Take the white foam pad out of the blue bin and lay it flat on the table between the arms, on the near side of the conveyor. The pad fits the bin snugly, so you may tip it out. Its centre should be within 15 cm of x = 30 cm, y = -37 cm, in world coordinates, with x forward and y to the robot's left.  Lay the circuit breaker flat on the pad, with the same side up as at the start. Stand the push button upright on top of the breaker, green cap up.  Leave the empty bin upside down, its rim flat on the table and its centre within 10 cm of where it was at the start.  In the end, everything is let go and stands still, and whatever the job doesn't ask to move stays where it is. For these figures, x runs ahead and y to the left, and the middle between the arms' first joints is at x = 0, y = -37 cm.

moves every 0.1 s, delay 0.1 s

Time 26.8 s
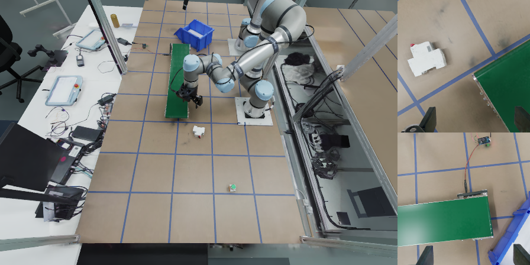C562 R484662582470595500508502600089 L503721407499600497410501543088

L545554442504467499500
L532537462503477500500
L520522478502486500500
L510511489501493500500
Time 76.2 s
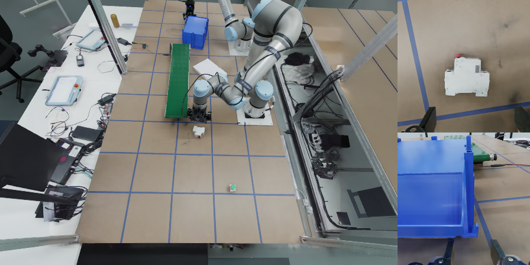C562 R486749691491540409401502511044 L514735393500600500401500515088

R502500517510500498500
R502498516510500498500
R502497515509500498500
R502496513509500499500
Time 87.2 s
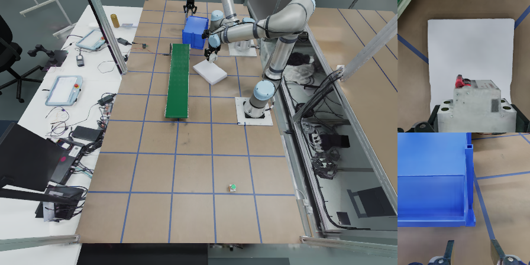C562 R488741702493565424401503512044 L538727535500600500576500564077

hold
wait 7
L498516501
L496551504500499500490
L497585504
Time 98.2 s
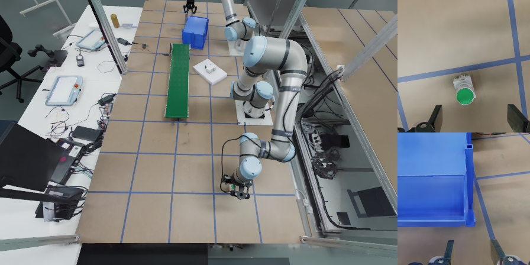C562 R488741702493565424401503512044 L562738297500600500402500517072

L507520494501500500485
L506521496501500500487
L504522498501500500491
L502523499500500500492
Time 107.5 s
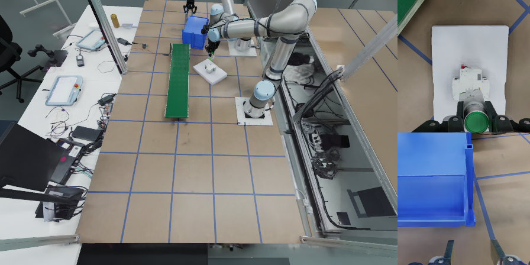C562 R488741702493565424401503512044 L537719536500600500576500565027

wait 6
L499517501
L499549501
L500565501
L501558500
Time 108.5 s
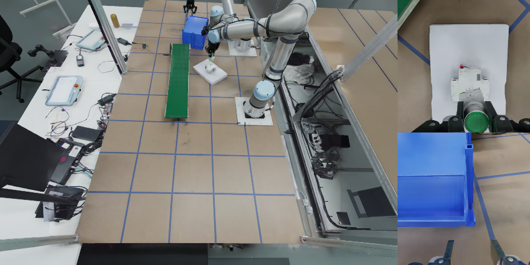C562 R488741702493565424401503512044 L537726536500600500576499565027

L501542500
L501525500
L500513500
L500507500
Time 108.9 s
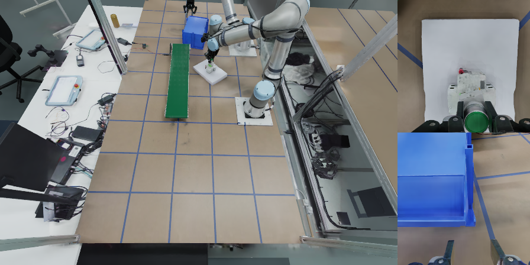C562 R488741702493565424401503512044 L537735536500600500576499565028

L500504500
hold
hold
hold
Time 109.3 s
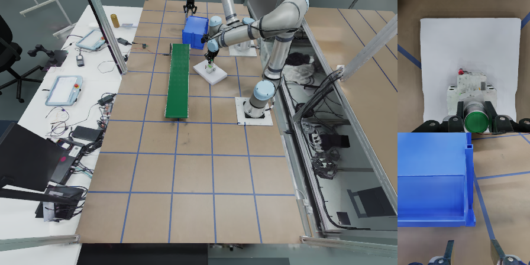C562 R488741702493565424401503512044 L537736536501600500576499565028

hold
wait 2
L500498500500500500535
L500498500500500500535
L500498500500500501535
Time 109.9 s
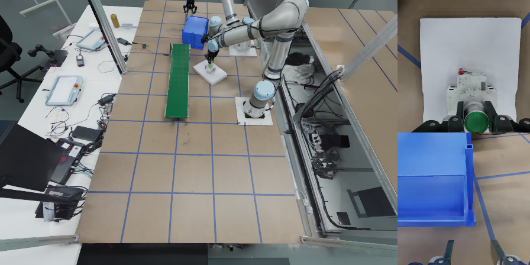C562 R488741702493565424401503512044 L537736536501600500576499565028

L499497501500500501535
L499492501500500501526
L499488501500500501510
L499483500
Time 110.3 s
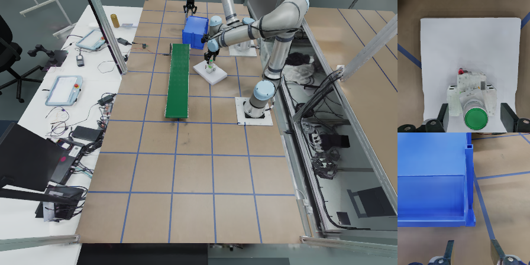C562 R488741702493565424401503512044 L537735536500600500576500565062

L500481500
L500479500
L500479500
L500479500
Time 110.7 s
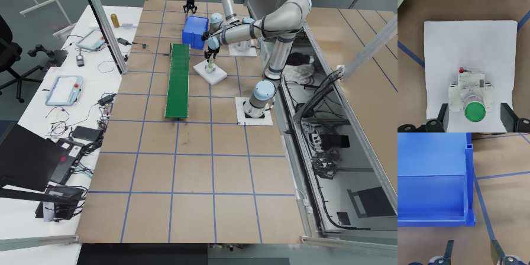C562 R488741702493565424401503512044 L537731536500600500576500565063

L500478500
L500478500
L500478500
L500478500
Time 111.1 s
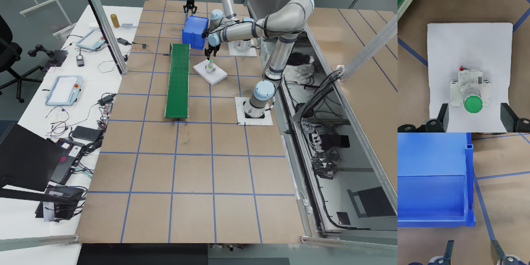C562 R488741702493565424401503512044 L537726537500600500576500565063

L500478500
L500484500
L500489500
L500494500
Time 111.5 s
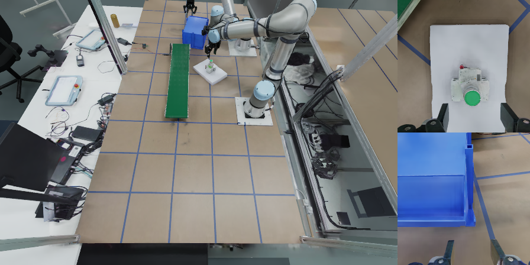C562 R488741702493565424401503512044 L537721537500600500576500565063

L500497500
hold
hold
hold
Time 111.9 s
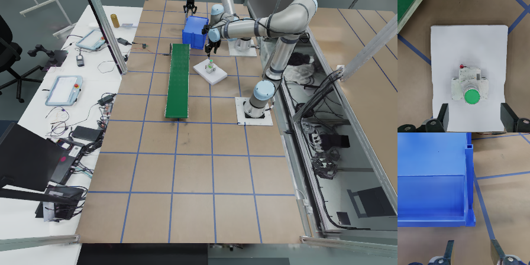C562 R488741702493565424401503512044 L537720537500600500576500565063

hold
hold
hold
hold
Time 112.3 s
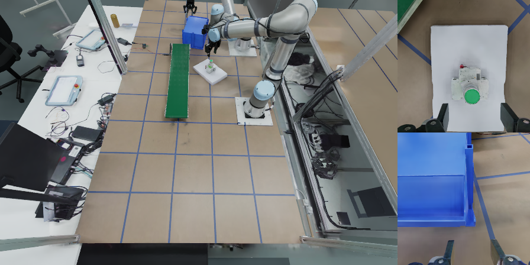C562 R488741702493565424401503512044 L537720537500600500576500565063

hold
hold
hold
hold
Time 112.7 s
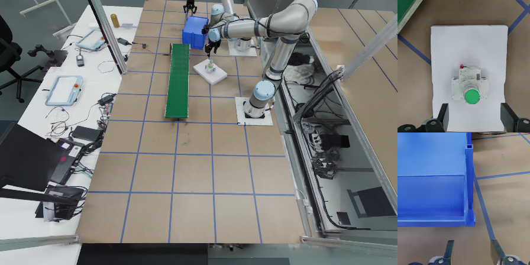C562 R488741702493565424401503512044 L537720537500600500576500565063

hold
hold
hold
hold
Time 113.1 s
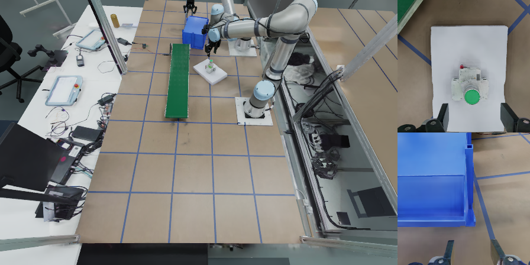C562 R488741702493565424401503512044 L537720537500600500576500565063

done
